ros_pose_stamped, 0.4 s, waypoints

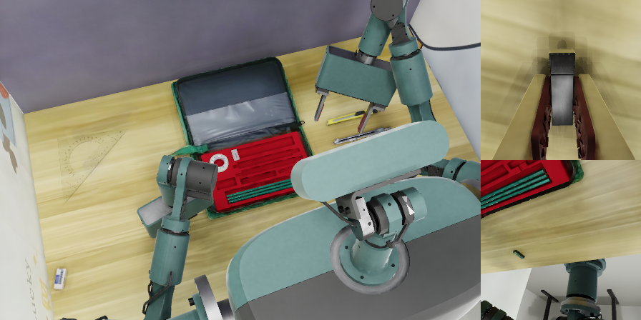R 376 -200 194, -32 38 -87, -53 -83 -17, 86. L 340 173 19, 0 -1 -100, 20 -98 1, 10. Camera -129 213 1196, 43 -16 -89, -35 -94 0
right_pose: {position: {x: 0.3758, y: -0.1999, z: 0.1936}, orientation: {x: -0.934, y: 0.249, z: 0.209, w: 0.149}}
right_gripper: {position: 0.0860}
left_pose: {position: {x: 0.3402, y: 0.1728, z: 0.0186}, orientation: {x: 0.995, y: 0.100, z: 0.000, w: 0.006}}
left_gripper: {position: 0.0099}

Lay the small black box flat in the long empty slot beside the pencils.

right_pose: {position: {x: 0.3758, y: -0.1999, z: 0.1937}, orientation: {x: -0.934, y: 0.249, z: 0.209, w: 0.149}}
left_pose: {position: {x: 0.3425, y: 0.1662, z: 0.0665}, orientation: {x: 0.997, y: 0.083, z: 0.000, w: 0.006}}
left_gripper: {position: 0.0000}
